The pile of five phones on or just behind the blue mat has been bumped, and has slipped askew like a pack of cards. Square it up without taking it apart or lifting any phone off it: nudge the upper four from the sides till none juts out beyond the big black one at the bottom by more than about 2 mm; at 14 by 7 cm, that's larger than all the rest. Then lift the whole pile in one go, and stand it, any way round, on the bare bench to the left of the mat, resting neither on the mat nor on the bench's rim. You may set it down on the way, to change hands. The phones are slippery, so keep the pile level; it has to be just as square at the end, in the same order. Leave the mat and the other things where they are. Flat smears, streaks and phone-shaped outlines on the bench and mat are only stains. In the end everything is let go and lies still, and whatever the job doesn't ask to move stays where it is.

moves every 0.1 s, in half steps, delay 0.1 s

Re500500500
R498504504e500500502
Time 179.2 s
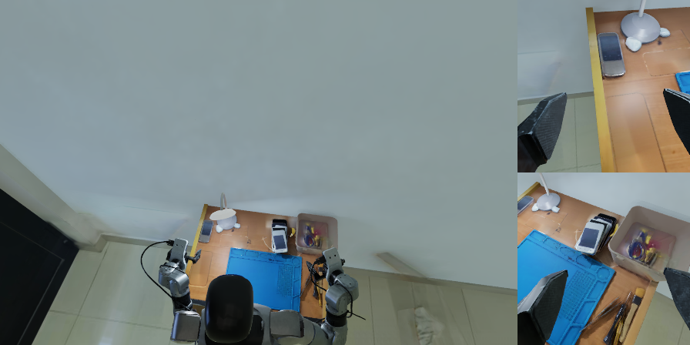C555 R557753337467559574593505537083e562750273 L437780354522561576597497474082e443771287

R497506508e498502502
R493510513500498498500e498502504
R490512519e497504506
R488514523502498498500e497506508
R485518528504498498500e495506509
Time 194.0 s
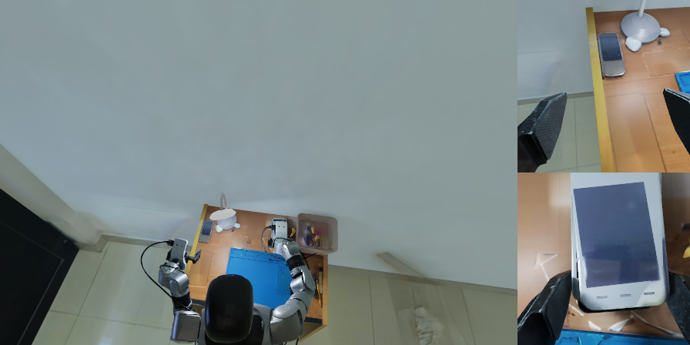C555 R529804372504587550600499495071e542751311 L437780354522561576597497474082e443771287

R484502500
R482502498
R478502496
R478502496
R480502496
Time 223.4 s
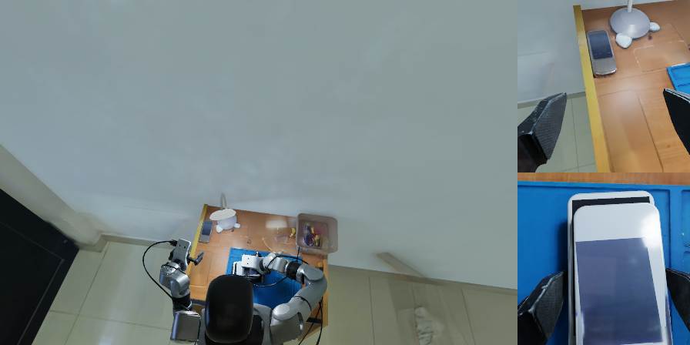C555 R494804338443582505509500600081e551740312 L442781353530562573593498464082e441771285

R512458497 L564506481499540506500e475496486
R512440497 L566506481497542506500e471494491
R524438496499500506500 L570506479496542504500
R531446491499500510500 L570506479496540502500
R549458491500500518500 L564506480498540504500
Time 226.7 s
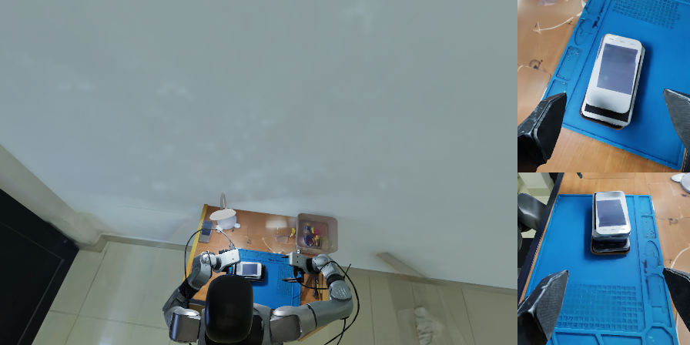C555 R528783335419558507509501600081e567731295 L487786338568572514521499402082e433765296

hold
hold
hold
Le477482510
Le458462520
L503502492e446448525
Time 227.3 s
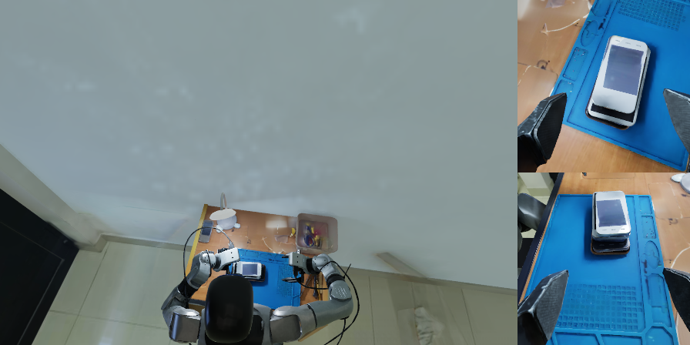C555 R528783335419558507509501600081e567731295 L486786340567573516523501403082e431762298

L509502487496504496500e450444525
L503502492e452434527
L494502501e455424529
L488504505498494502500e459416530
L488502505498492502500e465412532
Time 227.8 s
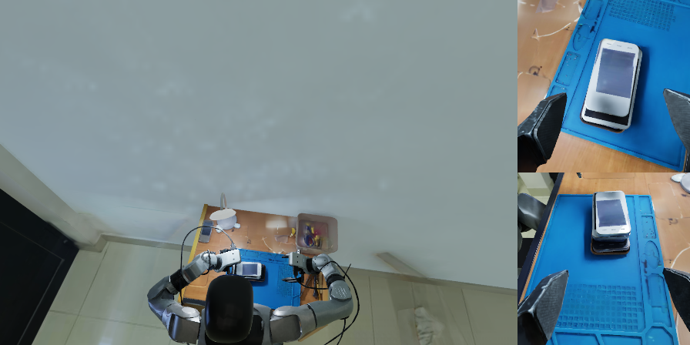C555 R528783335419558507509501600081e567731295 L488786337568572512517500401082e422750304

L489502507496490500500e475408531
L487502507496488500500e483414528
L483502512496486500500
L481502514498486500500
L484496520502488500500
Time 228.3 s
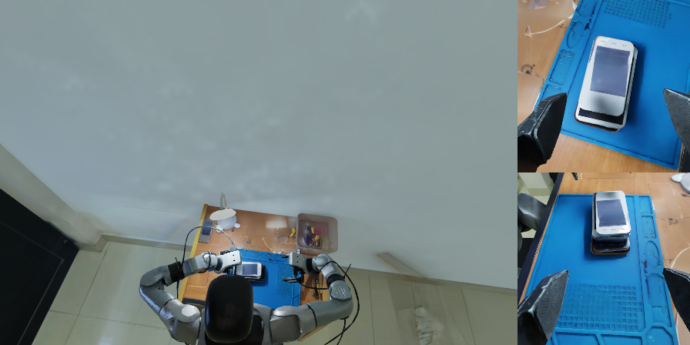C555 R528783335419558507509501600081e567731295 L487787336568573510518497402082e419738309

L490492519506492501500
L495494513
L497496506
hold
hold
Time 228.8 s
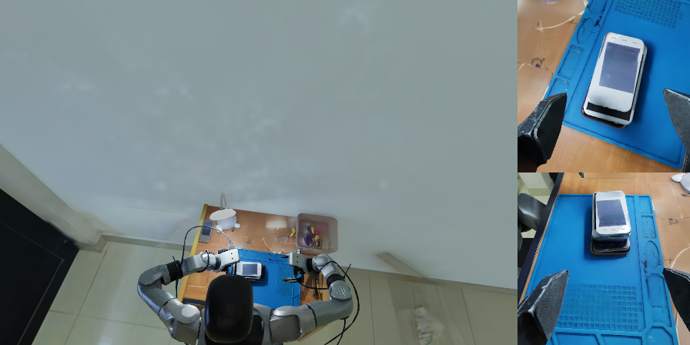C555 R528783335419558507509501600081e567731295 L486787338567573514522499402082e419736309

hold
hold
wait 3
L502502500498504502500
L506504499498508504500
L512512501499514512500
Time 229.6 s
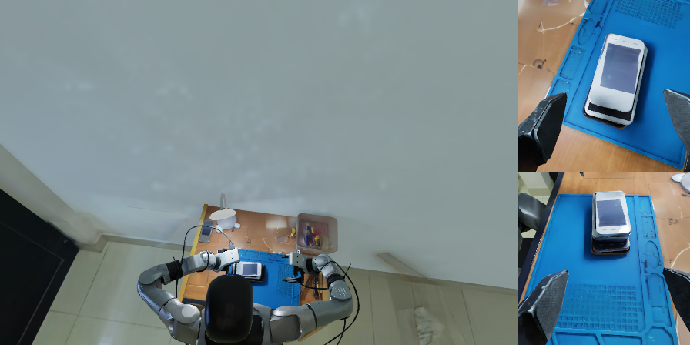C555 R528783335419558507509501600081e567731295 L487786338567573513520499402082e420736311

L516518500500520518500
L516522500498524522500
L514526501498524524500
L514526501499524526500
L512524501498522524500
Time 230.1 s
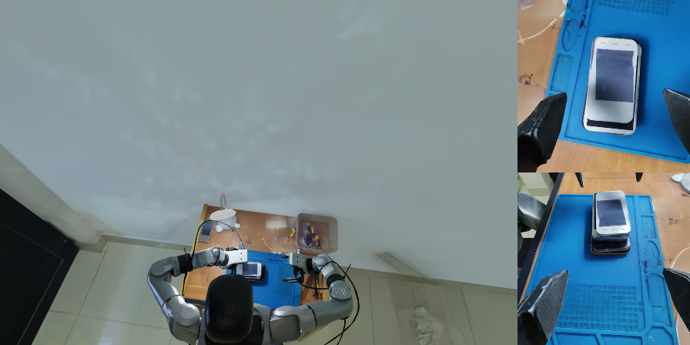C555 R528783335419558507509501600081e567731295 L492789337558582501501500400082e427735317

L506520503498516520500
L503516506499510514500
L500520504501504508500
L500526504
L504536504
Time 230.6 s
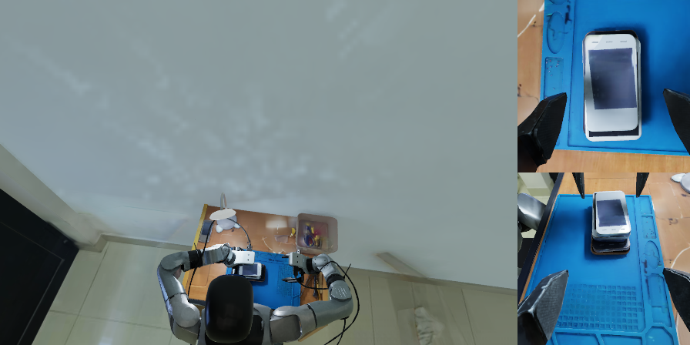C555 R528783335419558507509501600081e567731295 L493793337550587496493499400082e433735321

L506540503
L504538504
L502524504
L502520502
L504520502
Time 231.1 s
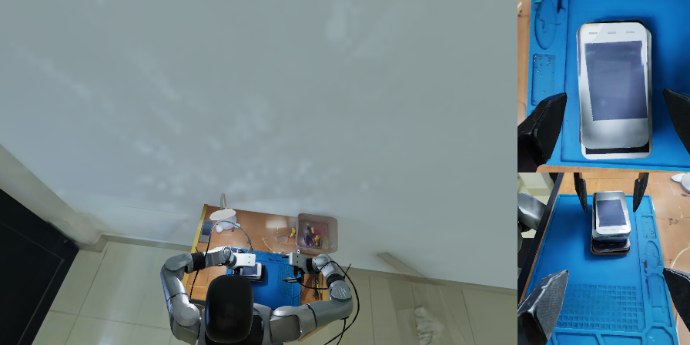C555 R528783335419558507509501600081e567731295 L494800338550587496493499400082e435739320

L504522500
L504522502
L502516502
L502514500
L502516500
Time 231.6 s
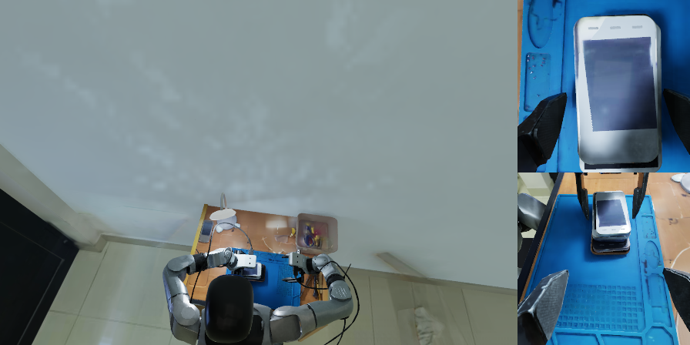C555 R528783335419558507509501600081e567731295 L495803338550587496493499400082e436741320

L504516498
L504510500
L502506500
L502504498500502502460
L502504498500502502460
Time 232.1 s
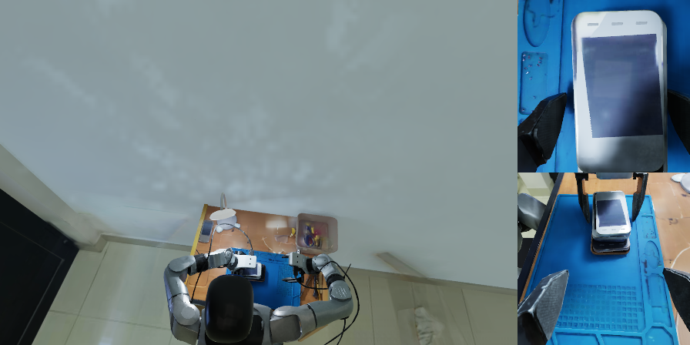C555 R528783335419558507509501600081e567731295 L495805337550587495493499400071e437742320

L500504502502500500460
L500502502502500500460
L500502502502500500460
hold
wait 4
L502502502500500500514
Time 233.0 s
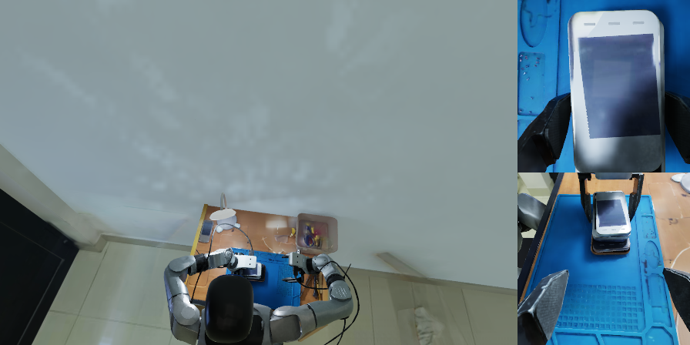C555 R528783335419558507509501600081e567731295 L495805337550587495493499400071e437742320

L500502502500500500507
L500502500500500500505
L500500496
hold
hold
L500500498
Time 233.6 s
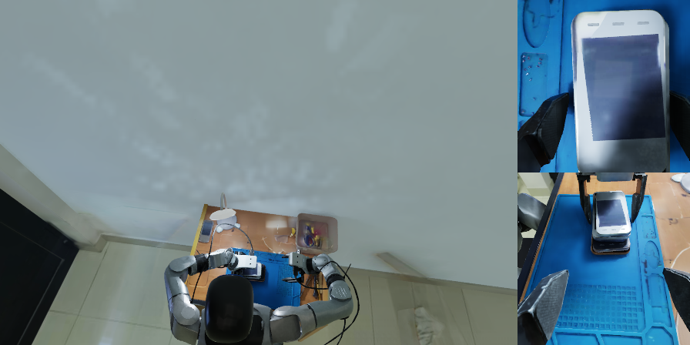C555 R528783335419558507509501600081e567731295 L495805338550587496493500400078e437742320

L500502498
hold
hold
L500502500500500500460
L500502500500500500460
L500502502502500500460
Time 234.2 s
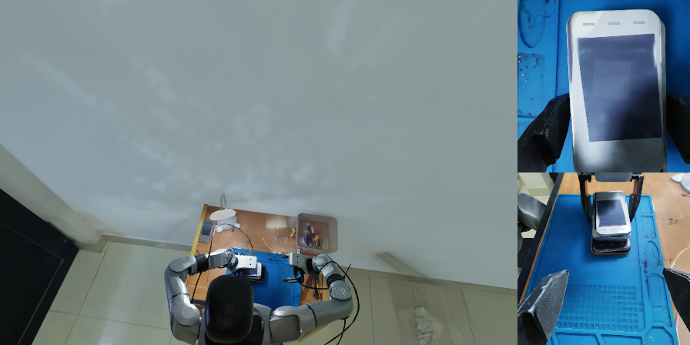C555 R528783335419558507509501600081e567731295 L495805337550587495492499400071e437743320

L500502502502500502460
L500502502500500502460
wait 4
L498496502
L498490502
L500482500
L500472502
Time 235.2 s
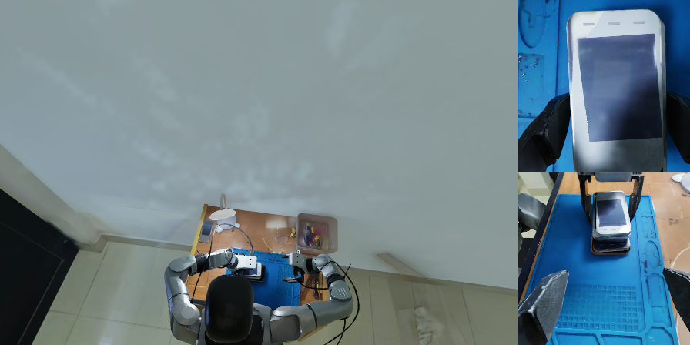C555 R528783335419558507509501600081e567731295 L495805337549587495493499400071e437742320

L500466504502498498490
L505458506
L509458505503496492490
L509460507503494494490
L501470508503490494490
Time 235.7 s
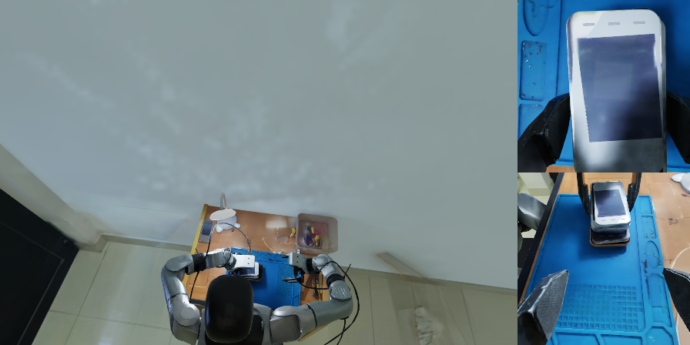C555 R528783335419558507509501600081e567731295 L492802337547588496497498400071e434740320

L497476508503486494490
L491478511503482494490
L489480507501480494490
L484482506503476494490
L483480508503474492490
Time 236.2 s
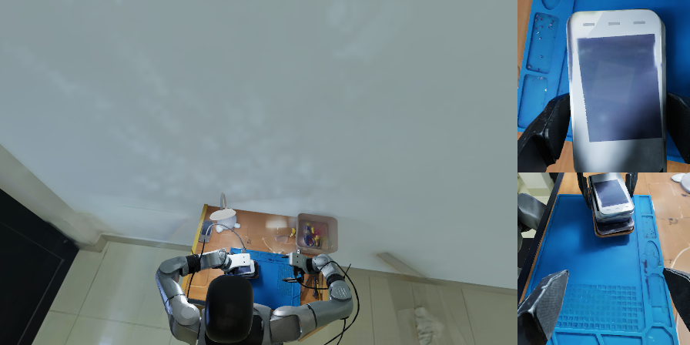C555 R528783335419558507509501600081e567731295 L486801338546589504513498401071e430740317

L481480508503472492490
L479480510503470494490
L477480510505468493490
L475480511505466493490
L473478513505464493490
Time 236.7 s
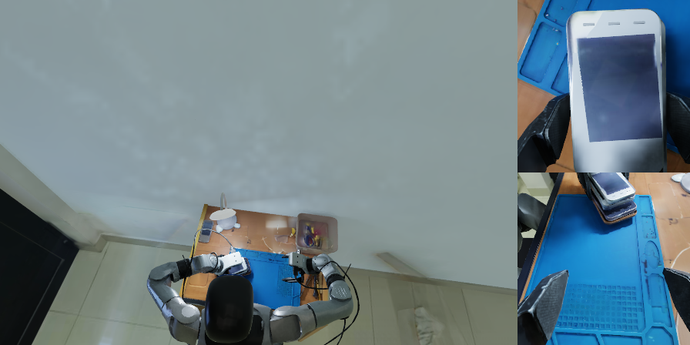C555 R528783335419558507509501600081e567731295 L477802338543589516537499407071e423740312

L473478513505464491490
L471478513505464491490
L471480515505464493490
L476478517505464491490
L476478517505464491490
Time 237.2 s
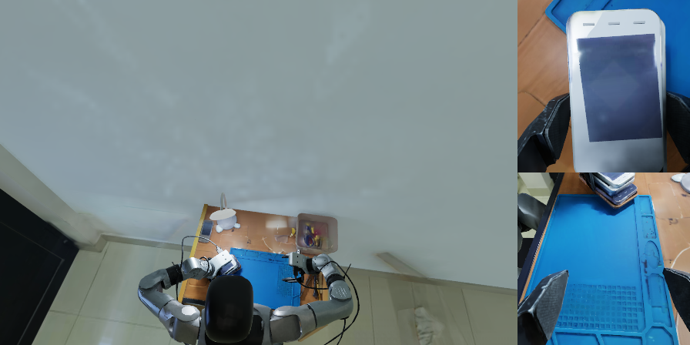C555 R528783335419558507509501600081e567731295 L468801339535589528562500422071e417741305

L474478517505464493490
L474480517507466493490
L476480517507468493490
L476480517507470493490
L480480518507472493490
